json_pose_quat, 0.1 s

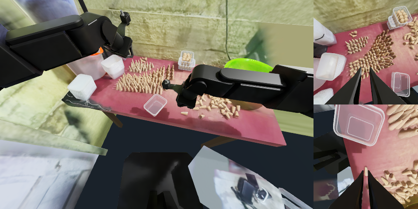R 447 -79 80, 6 15 -99, 94 -34 1, 10. L 642 149 192, 51 -27 -82, -47 -88 0, 19. Base. Camera 218 26 465, 51 0 -86, 0 -100 0
{"right": {"position": [0.447, -0.079, 0.080], "rotation": [0.044, -0.817, -0.571, -0.069], "gripper": 0.010}, "left": {"position": [0.642, 0.149, 0.192], "rotation": [0.072, 0.925, -0.232, 0.291], "gripper": 0.019}, "base": [0.000, 0.000, 0.000]}

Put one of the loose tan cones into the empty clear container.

{"right": {"position": [0.446, -0.078, 0.079], "rotation": [0.048, -0.814, -0.575, -0.071], "gripper": 0.036}, "left": {"rotation": [0.072, 0.925, -0.233, 0.291], "gripper": 0.020}}
